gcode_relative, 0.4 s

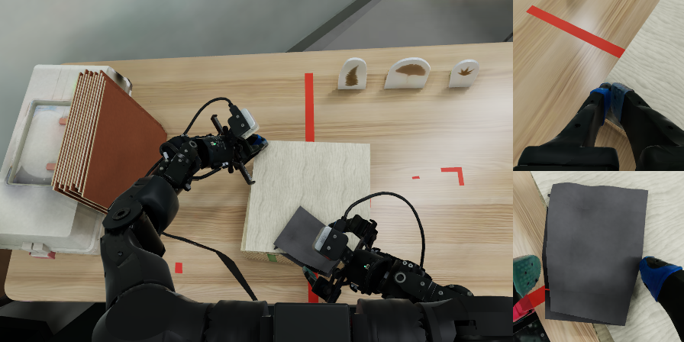R 182 -21 92, 43 62 -66, 85 -53 6, 83. L 402 85 91, 40 -70 -59, -87 -49 -1, 0. Camera 1 5 928, 37 10 -92, 2 -99 -11

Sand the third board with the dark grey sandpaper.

T1 G91 G1 X-6.0 Y-45.5 Z-0.1 A0.1 B-0.1 C-1.2 S49.8
